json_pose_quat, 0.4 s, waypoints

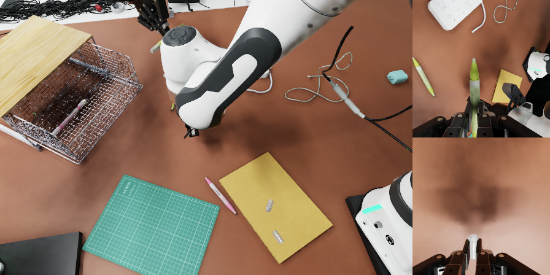R 316 -53 38, 1 0 -100, -100 -7 -1, 13. L 512 -19 246, -52 -48 -70, -46 -53 71, 12. Camera -133 -55 716, 53 -5 -85, -13 -99 -3
{"right": {"position": [0.316, -0.053, 0.038], "rotation": [0.001, -0.733, 0.681, -0.003], "gripper": 0.013}, "left": {"position": [0.512, -0.019, 0.246], "rotation": [0.345, 0.859, -0.337, -0.168], "gripper": 0.012}}

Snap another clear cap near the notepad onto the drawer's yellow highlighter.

{"right": {"position": [0.338, -0.073, 0.098], "rotation": [0.030, -0.843, 0.538, -0.005], "gripper": 0.000}, "left": {"position": [0.511, -0.019, 0.246], "rotation": [0.344, 0.860, -0.337, -0.169], "gripper": 0.000}}
